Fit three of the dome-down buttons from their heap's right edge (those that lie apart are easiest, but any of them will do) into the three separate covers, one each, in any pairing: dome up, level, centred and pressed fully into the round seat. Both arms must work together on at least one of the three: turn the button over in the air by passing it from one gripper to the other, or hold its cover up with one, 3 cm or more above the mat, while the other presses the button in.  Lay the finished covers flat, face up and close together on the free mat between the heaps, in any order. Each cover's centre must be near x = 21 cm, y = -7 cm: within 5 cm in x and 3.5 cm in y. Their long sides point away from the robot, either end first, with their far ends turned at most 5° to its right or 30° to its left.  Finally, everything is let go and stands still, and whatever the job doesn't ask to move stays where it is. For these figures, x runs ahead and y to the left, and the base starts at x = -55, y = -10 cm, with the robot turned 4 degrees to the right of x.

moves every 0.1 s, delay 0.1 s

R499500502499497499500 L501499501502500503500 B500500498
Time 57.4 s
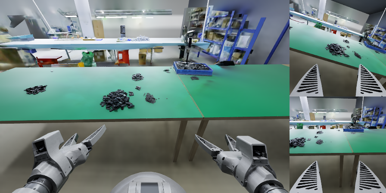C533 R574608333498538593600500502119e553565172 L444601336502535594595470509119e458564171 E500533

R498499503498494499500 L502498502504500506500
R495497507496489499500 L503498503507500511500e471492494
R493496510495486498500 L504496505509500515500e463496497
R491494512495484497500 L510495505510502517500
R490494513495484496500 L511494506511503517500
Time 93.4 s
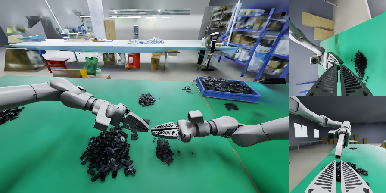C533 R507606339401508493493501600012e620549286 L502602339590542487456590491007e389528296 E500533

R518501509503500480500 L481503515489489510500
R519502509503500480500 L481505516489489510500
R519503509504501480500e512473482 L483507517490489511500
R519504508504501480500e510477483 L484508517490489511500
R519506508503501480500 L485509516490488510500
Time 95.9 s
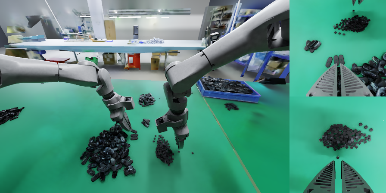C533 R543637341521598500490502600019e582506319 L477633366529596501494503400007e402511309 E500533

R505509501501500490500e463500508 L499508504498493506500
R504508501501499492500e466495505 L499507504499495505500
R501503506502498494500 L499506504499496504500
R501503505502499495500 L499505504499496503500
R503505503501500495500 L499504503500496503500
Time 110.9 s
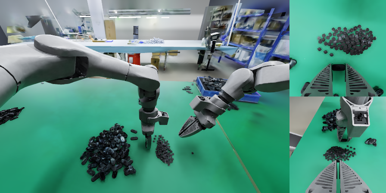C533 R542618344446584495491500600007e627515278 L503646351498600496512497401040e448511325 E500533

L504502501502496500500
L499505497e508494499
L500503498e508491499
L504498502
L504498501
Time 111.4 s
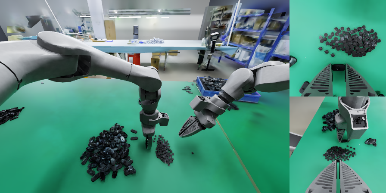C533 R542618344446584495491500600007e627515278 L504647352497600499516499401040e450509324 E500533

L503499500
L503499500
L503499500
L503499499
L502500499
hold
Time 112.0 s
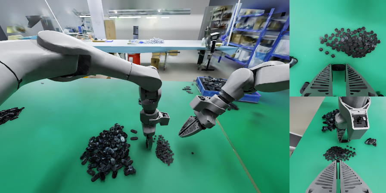C533 R542618344446584495491500600007e627515278 L504647352498600499516499401040e450509324 E500533

hold
L500500500500500500514
L500500500500500500507
hold
hold
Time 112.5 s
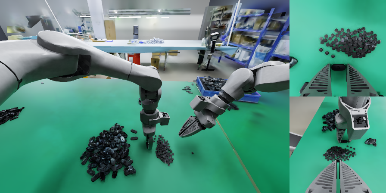C533 R542618344446584495491500600007e627515278 L504647352498600499516499401049e450509324 E500533

hold
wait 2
R498499500500500503500
R495497500500500505500
R488494500500501510500 L500496500
R483492500499501513500 L500492500e507484497
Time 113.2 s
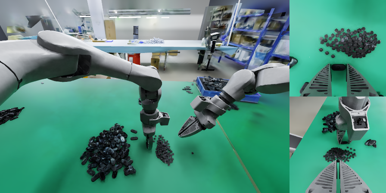C533 R541618344442582495491500600007e628517277 L505647352498600499516499401048e450508324 E500533

R480492499498501515500 L500490500502502499500e501479496
R480494498499500515500 L502488504504506497500
R480494497499500515500 L500487501506510494500
R479494497498501515500 L497485501508513492500
R479494497498501515500 L497483500508515490500
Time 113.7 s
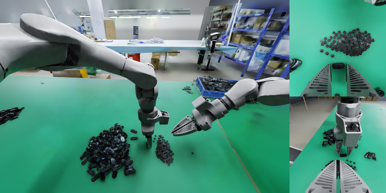C533 R531614344424565495492499600007e628524276 L505642351504600504506504400048e445501322 E500533

R480495497498501515500 L497482500509515490500
R480495497499501515500 L497482498508514490500
R480496497499501515500 L497482498508514491500
R480495498498501515500e494514514 L496482497508515491500
R480496498498500515500e492516515 L497481496509515490500
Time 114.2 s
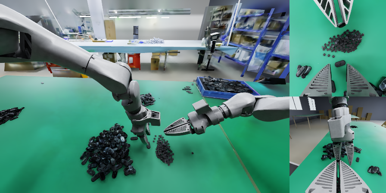C533 R521610342410543494493499600007e627532279 L503634351523596515482520404048e424495316 E500533

R480495497499500514500 L497481496508515490495
R480496495499500514500 L498480496508515490495
R480495496498500515500 L498480497508514490492
R480496496498500515500 L498480496508514490492e459509471
R480497495498500514500 L497481496509515490492e461513470
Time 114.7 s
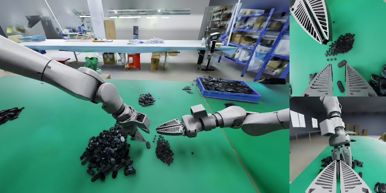C533 R511606342402519494494499600007e623541285 L501626349543588520462538416038e405494305 E500533

R480496495498501514500 L496483495508514490492
R484496496499501511500 L497481496508514490492
R489498497499500508500 L496481499509514490492
R494498500500500504500 L495482498508515490492
R498500500 L494483497508515490493
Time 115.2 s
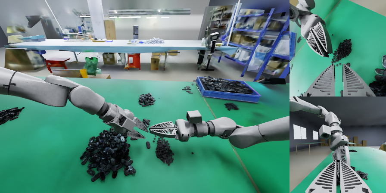C533 R504604340400501494494500600007e618552288 L499617346562576518449557435022e390499293 E500533

R500499502 L493485497509514491500
R500499502 L494486495508514491500
R500499502 L494487493507515491500
R500499502 L494488493508515491500
L495490492508515492500
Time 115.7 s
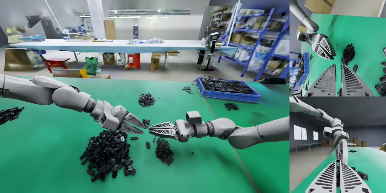C533 R504604340400500494494500600007e617553288 L497608344578561510447574459017e387504290 E500533

L495490491507515492500
L497491490506514492500
L498494490505512494500
L498497492504510496500
L501500494504509496500
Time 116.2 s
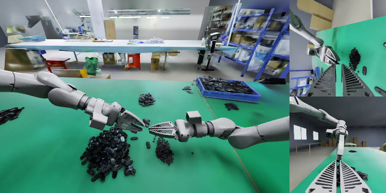C533 R504604340400500494494499600007e617553288 L496601341587549498451586482017e390506295 E500533

L504503495503507496500
L504504495502506497500
L504503495503506497500
L503503496502505498500
L502505497502505498500
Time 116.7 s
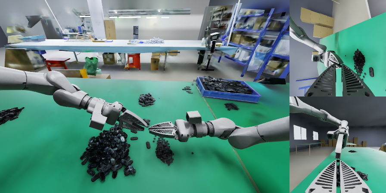C533 R504604340400500495495499600007e617553288 L499599340590543491457590493017e393509300 E500533

L503506498503507498500
L502506498501504499500
L500506498
L499504498
L499504499
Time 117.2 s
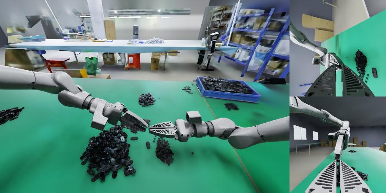C533 R504604340400500495495499600007e617553288 L500600339590540486459591498017e396511303 E500533

L499503499
L499503499
L499503499
L499502499
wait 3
L503502500
L505503500
L507502500
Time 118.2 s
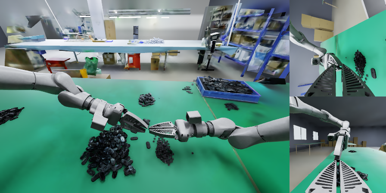C533 R504604340400500495495499600007e617553288 L500601339590541486458591498017e396511304 E500533

L506500501
L506500501
L506501501
L507501501
L507501501
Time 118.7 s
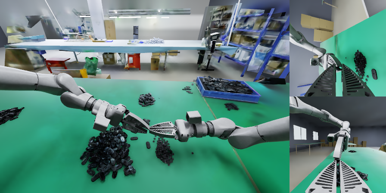C533 R504604340400500495495499600007e617553288 L502602339590541486458591498017e397511304 E500533

L505500501
L503499501
L502498501
L502498501
L502499501
hold
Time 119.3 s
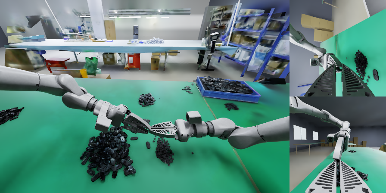C533 R504604340400500495495499600007e617553288 L503602339590541486458591498017e397511305 E500533

hold
hold
hold
L500500500501500500489
L500500500501500500489
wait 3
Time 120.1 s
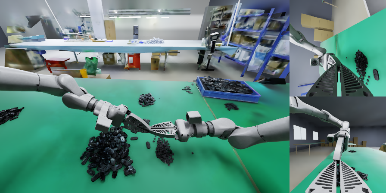C533 R504604341400500495495499600007e617553288 L503603339590541486458591498007e397511305 E500533

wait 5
R500500500500500500507
R500500500500500500507
R500500500500500500505
hold
hold
hold
R504502500 L497500500
R507504500 L495499500
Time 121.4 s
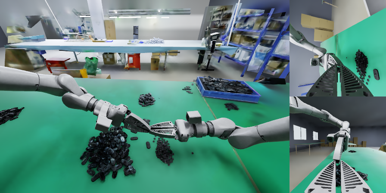C533 R504604341400500495495499600012e617552288 L503602339590541487459591499007e397511304 E500533

R509504500500500497500 L492498501498498502500
R508502500500500493500 L490498503496496504500
R512502502501500487500 L485500509494492508500
R517501504502500482500 L481503514492489511500
R521501506503500480500 L480505519492488513500
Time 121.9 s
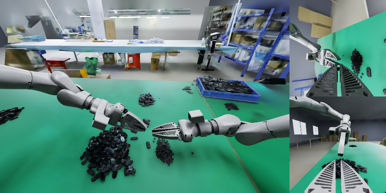C533 R508607339401514494494501600012e621545286 L498603342587548491451587489007e395508302 E500533

R524500508504500480500 L482508523492488513500
R525502508503500480500e513474479 L484510525493488513500
R524503507503500480500e510479480 L484513525493488513500
R524506504502501481500 L486514525492488513500
R524507504503500481500 L487516524492488513500
